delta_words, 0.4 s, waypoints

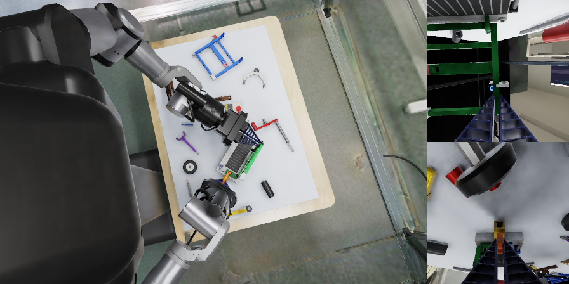R 34 956 16, 17 94 28, -86 0 51, 10. L 145 865 142, 83 28 -49, 51 -1 86, 9. Camera 995, 0 99 17, 100 0 0

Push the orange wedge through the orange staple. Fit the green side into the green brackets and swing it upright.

R right 1 away 2 tipaway 1 close 10 L left 1 near 2 tipaway 0 close 9
